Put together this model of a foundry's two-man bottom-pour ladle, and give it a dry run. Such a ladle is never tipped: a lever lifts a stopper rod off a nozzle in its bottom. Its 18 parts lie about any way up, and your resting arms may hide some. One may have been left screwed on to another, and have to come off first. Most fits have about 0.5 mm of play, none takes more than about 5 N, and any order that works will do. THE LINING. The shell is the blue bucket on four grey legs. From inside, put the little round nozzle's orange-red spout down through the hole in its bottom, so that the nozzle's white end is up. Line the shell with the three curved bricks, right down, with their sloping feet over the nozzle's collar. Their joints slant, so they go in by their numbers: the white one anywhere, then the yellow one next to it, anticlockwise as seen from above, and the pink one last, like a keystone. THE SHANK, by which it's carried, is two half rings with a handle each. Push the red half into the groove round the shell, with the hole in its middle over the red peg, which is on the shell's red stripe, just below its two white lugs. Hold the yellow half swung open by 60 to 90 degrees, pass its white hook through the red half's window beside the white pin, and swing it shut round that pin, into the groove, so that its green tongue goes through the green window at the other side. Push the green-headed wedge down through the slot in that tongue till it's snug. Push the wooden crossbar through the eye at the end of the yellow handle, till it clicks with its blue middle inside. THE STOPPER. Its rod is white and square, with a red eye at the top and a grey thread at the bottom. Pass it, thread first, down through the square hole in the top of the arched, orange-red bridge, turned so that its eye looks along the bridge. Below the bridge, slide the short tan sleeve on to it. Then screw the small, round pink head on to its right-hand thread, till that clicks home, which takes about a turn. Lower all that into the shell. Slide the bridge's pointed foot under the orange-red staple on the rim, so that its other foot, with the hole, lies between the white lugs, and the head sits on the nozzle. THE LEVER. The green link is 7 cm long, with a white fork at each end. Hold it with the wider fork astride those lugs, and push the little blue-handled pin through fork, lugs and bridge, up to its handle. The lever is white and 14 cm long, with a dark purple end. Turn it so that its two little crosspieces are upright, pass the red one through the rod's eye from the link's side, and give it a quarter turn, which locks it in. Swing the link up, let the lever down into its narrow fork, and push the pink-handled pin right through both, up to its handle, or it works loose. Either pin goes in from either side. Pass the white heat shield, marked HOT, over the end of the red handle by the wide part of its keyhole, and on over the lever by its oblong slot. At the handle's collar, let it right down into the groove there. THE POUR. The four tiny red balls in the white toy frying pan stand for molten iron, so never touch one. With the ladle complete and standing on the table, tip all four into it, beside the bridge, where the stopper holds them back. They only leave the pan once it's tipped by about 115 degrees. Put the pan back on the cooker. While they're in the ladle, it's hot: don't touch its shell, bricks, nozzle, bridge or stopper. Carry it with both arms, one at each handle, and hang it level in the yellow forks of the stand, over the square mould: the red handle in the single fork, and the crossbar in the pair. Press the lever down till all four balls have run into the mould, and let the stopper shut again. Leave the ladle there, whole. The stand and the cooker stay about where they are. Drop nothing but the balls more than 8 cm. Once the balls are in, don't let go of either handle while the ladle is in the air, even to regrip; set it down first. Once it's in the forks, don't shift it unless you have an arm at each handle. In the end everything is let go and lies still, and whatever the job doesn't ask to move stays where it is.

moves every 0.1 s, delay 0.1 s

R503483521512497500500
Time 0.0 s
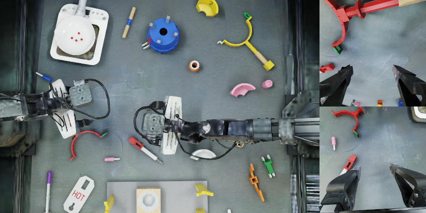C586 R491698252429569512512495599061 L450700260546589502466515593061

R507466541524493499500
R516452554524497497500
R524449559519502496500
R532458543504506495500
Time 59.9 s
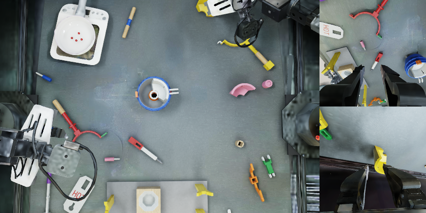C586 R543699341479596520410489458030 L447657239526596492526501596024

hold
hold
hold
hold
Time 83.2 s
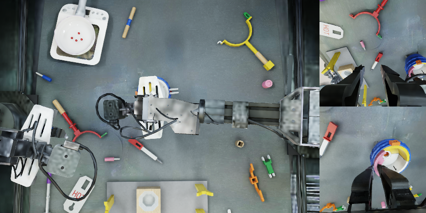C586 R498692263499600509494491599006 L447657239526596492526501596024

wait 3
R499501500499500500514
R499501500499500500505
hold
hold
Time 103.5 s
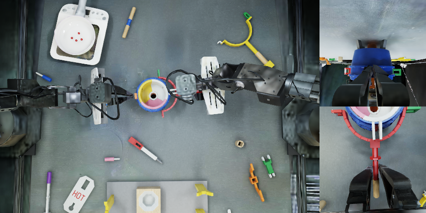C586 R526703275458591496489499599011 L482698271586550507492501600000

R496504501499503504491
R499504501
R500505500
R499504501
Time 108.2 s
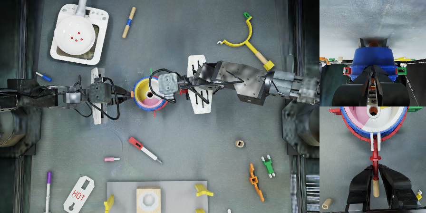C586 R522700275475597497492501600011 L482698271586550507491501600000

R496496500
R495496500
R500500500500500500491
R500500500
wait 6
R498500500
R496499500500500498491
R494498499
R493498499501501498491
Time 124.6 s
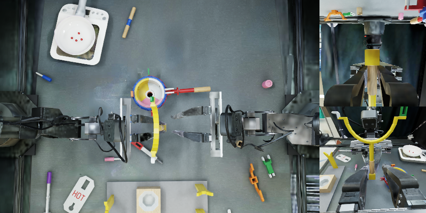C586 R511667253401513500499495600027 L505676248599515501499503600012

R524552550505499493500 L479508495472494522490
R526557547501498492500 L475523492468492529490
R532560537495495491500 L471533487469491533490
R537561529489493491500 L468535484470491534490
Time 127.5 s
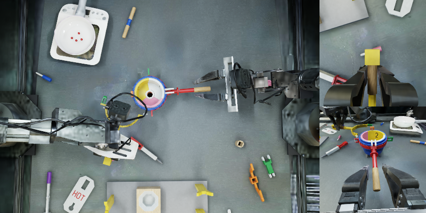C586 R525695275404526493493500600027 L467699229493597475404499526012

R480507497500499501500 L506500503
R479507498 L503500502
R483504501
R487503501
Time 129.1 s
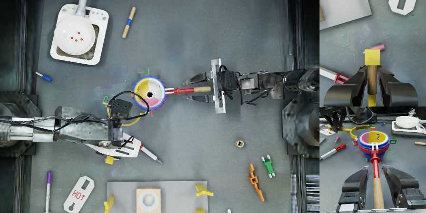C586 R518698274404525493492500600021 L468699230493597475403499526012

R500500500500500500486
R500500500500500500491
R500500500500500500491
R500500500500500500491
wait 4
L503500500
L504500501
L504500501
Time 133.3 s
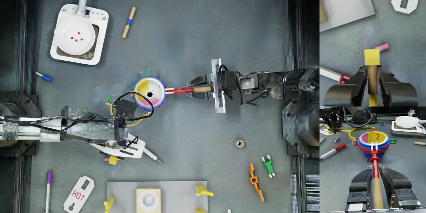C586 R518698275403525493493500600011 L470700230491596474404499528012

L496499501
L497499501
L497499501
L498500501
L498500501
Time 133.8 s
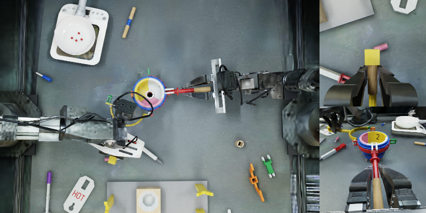C586 R518698274403525493493500600011 L470700230492596474404499528012

hold
hold
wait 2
L501500499502499501490
L502500499503498503490
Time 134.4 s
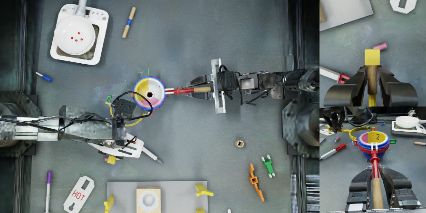C586 R518698274403525493493500600011 L469700230492596475404499528012

L504500498503498502490
L507500497
L509500496
L511500496
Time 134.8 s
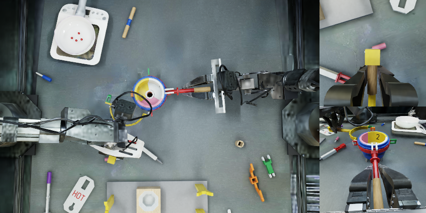C586 R518698274403525493493500600011 L470700230490597477404496526012

L509500497
L507500497
L505500498
L505499498
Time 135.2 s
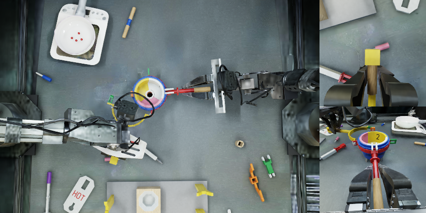C586 R518698274403525493493500600011 L471700230490597477404496527012

L504500498
L504500498
L504499498
L502500499
L502500499
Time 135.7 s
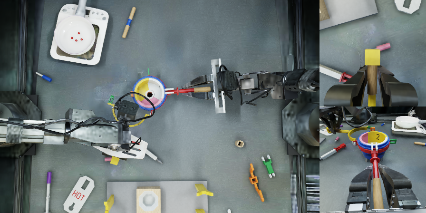C586 R518698274403525493493500600011 L471700230490597477403496526012

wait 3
L493500509499510499490
L485499518499520498490
L479499526499525499490
L478499531500526500490
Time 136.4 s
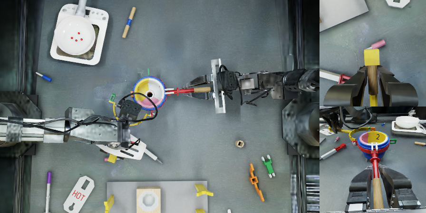C586 R518698274404525493492500600011 L469700232487597478409497540012

L481499534500526500490
L483499536500526500490
L486499537500525499490
L489500537500525499490
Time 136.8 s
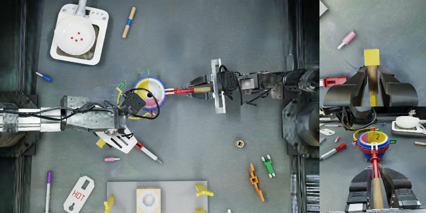C586 R518698274404525492492500600011 L462700244479596483430497571012

L493499538500525499490
L494499536500525500490
L498499537500524500490
L501500537500524500490
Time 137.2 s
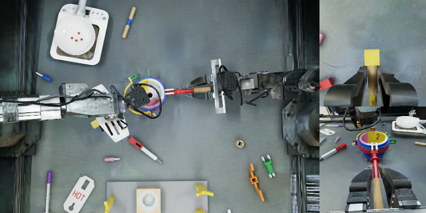C586 R518698274404525492492500600011 L460700255476596489454498589012

L502500524500514500490
L502499512500505500490
L502499503
L501499502
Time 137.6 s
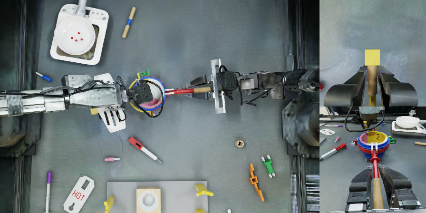C586 R518698274404525492492500600011 L460700262473596493470498595012

L502500501
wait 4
L502499504500501499490
L502499506500504499490
L503499506500505499490
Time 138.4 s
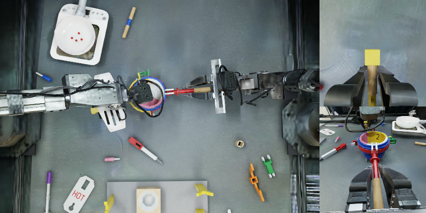C586 R518698274404525492492500600011 L460700263473596494472498596012

L503499506500505499490
L504499507500505499490
L503499506500504500490
L504499505500504500490
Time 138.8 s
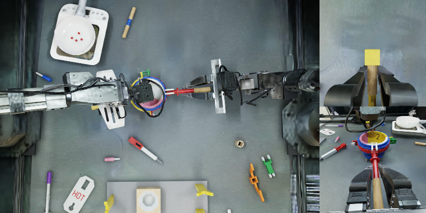C586 R518698274404525492492500600011 L460700265473596496478498598012

L504499505500504499490
L504500505500504499490
L504499505500504499490
L504499505499504499490
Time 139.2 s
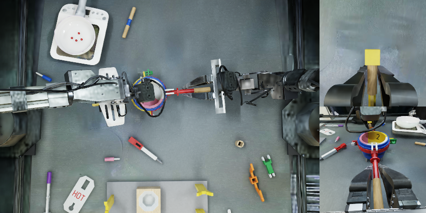C586 R518698274404525492492500600011 L461700268472596498484498599012

L504499504499504499490
L504499504500504499490
L504499505500504499490
L504499504500504499490
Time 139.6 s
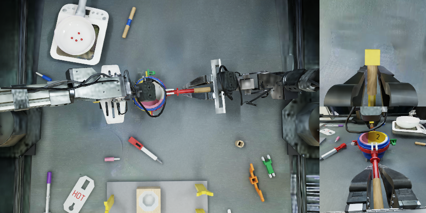C586 R518698274404525492492500600011 L462700269472596499489498599012

L504499503
L504499501
L504499501
L504499500
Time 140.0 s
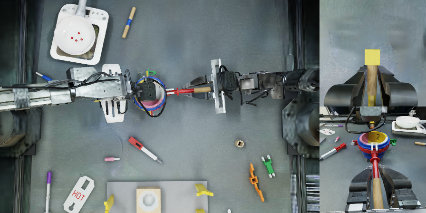C586 R518698274404525492492500600011 L462700270472596499490499600012

L504499500
L504499500
L504499500
L504499500
R500500501499500500514 L504499500500501499514
R500500501499500500514 L504499500500501499514
R500500501500500500511 L503498500500501499511
L497500499
R512497502 L499493499
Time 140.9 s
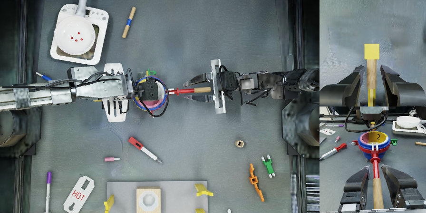C586 R518698274404525492492500600023 L464699270474597499491499600024

R525494503 L502485499
R536479502505502501512 L505475499
R541466500510503502512 L507468499
R528462492523500496507 L505476499
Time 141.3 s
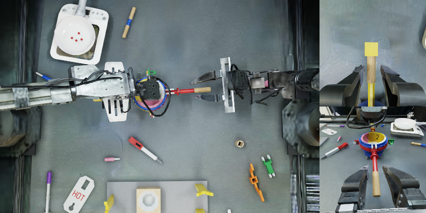C586 R527691275403524494493495600034 L465693271473596499491498600024

R515467486534498489500 L502487499
R497476474538494481500 L500494498
R486484464536492475500 L500496498
R483487456534487474500 L499497498
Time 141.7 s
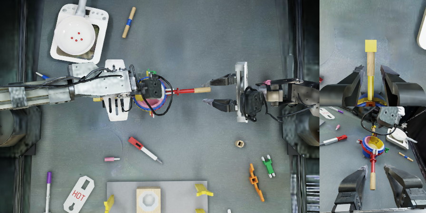C586 R528681268409542503482454587034 L465691271473596499491498600024

R485489450532483474500 L500497498
R491488445531481475500 L500498498
R496487439530480475500
R506489432522481475500
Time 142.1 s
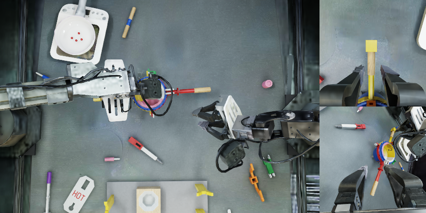C586 R524677248425566506448435556034 L465690270473596499491498600024

R514494428517482474500
R522498428514483474500
R528500429513482475500
R533503430512481475500
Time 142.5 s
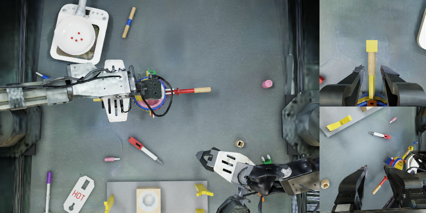C586 R532676223447584506420447528034 L465690270473596499491498600024

R536505432512481476500
R539510434513481476500
R540514436513480477500
R538524439513482478500
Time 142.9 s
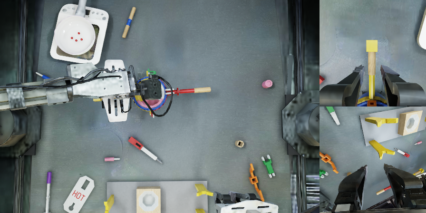C586 R545681200471595511404471500034 L465690270473596499491498600024

R534531441513483479500
R523546450512487482500
R514555457510491485500
R505538476506495492500
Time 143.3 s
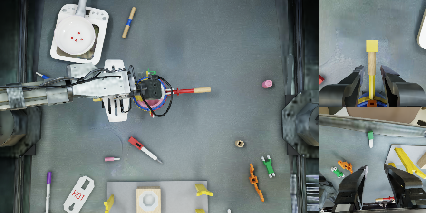C586 R555697182491597523402495482034 L465690270473596499491498600024

R501515489502498497500
R500499496
R500496497
R500496497
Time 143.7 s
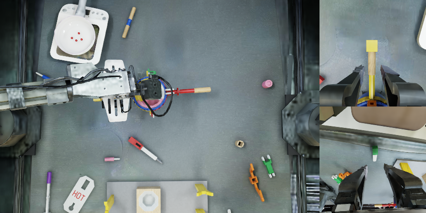C586 R555702180493596525402498481034 L465690270473596499491498600024

R499496497
R500497498
R500498500
hold
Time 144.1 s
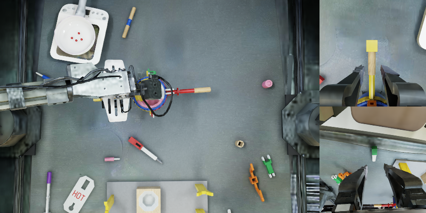C586 R555701179493597525402498480034 L465690270473596499491498600024

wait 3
R500507503
R500515505501500499500
R500521507
R500525510
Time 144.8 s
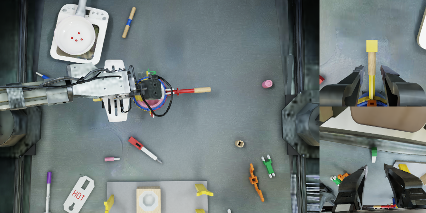C586 R555703179493597524402498480034 L465690270473596499491498600024

R499522510
R499518509
R499515509
R500515509
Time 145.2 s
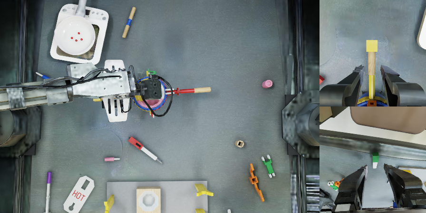C586 R555708180493597524402498479034 L465690270473596499491498600024

R500512509
R499508508
R500506507
R500506507
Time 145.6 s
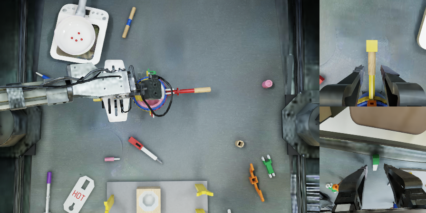C586 R555710180493597524402498478034 L465690270473596499491498600024

R500506507
R500506507
R500504505
R500503504
R500502502
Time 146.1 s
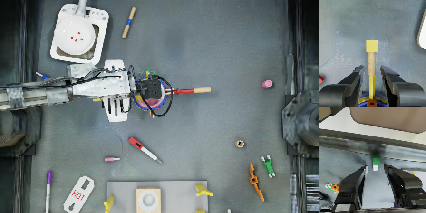C586 R555711182494596525402499479034 L465690270473596499491498600024

R500500500
hold
hold
R500500500500500500466
R501500500500500500466
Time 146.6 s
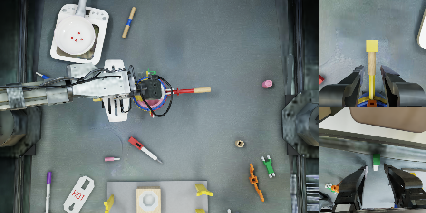C586 R555711182494596526402499479022 L465690270473596499491498600024

R500499499500499501480
R500499500500500500491
R500500500500500500491
R500500499499500500491
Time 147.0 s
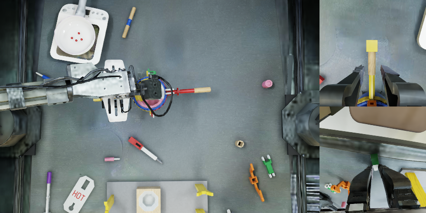C586 R555712182493596526402499479010 L465690270473596499491498600024

hold
hold
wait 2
R501485500 L506489495503499485514
R500470500 L513478489507498471514
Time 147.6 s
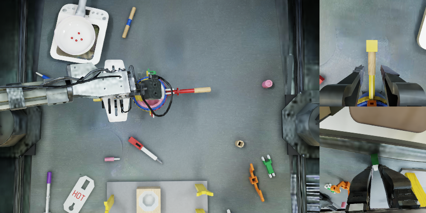C586 R555711182494596526402499480010 L466689270477597500491498600029

R499449503496504502491 L523477482507498461509
R495435504492509504491 L530484478506499459500
R488438508485521506491 L534491474502499459500
R481447511480532507491 L537492471500500459500
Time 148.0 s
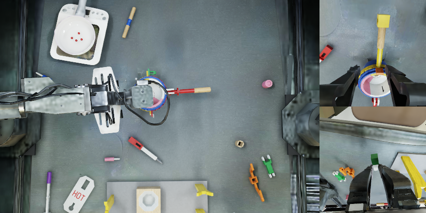C586 R555696184494597522401497487010 L474682265520598508486495599038

R475460513477538507491 L537490465496501459500
R473470513477539506491 L535489461493503460500
R472477513478539505491 L529486455488504461500
R470480512478539504491 L523485451485505461500
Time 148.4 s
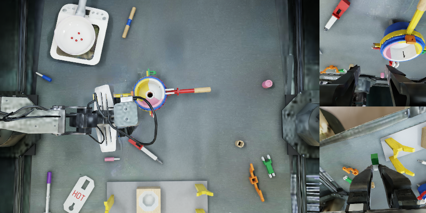C586 R546682190490599497408492539010 L489677251570571501489509599038

R468482514478539504491 L514484448481506463500
R466483515478539504491 L507485447479507465500
R464484518479539503491 L499495442477512469500
R462485520479539503491 L492507440476514472500
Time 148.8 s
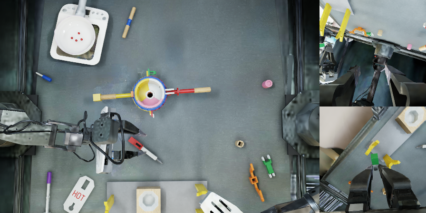C586 R536677194482596480433503574010 L493671235592537485503532595038

R460486523479539503491 L492510460484510483500
R458486526479540504491 L493507481493505493500
R456489531479540504491 L496507496
R455491534479540504491 L497508500
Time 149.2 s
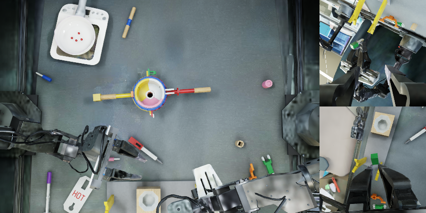C586 R523674203467589469475523594010 L492671222595513470521545587038

R453506536481537502491 L498509500
R452520536484535500491 L497509500
R468520523490522499491 L498507500
R484510511496510499491 L499503500
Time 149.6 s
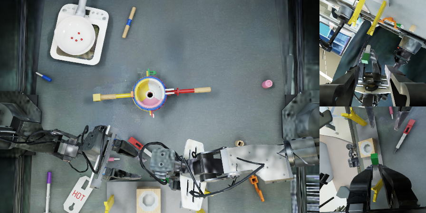C586 R506677216451582469519544588010 L491673223594514470520546587038

R495503501
R497501499
R497499498
R497500498
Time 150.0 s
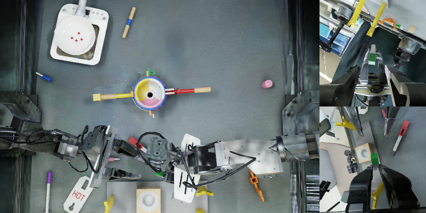C586 R505678216451582470522545587010 L491673223594515470520546587038

R497499498
R497498498
R498497498
R499498498
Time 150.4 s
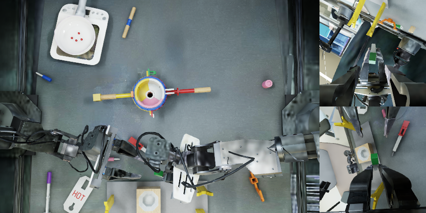C586 R505678216451582470522545587010 L491673223594515470520546587038

hold
hold
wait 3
L506500497505498501500
L511499493509497503500
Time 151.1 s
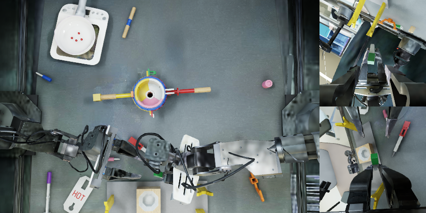C586 R505678216451582470521545587010 L492674223595516472518545588038

L514499489509497502500
L516496490506498501500
L516497492
L516497494
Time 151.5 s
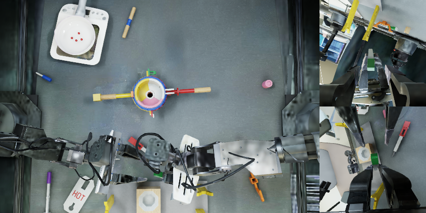C586 R505678216451582470521545587010 L496675221595522476514537592038

L515498494
L514497494
L513497494
L513496494
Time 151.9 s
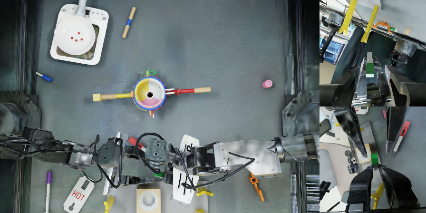C586 R505678216451582470521545587010 L499676220595522477514538592038

L510495496
L506494497
L504493498
L504493498
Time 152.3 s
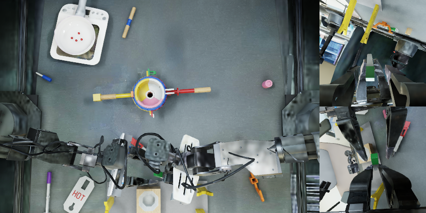C586 R505678216451582470521545587010 L501676219595522477514537592038

L504493498
L503494498
L502495498
L501497499
L501498499
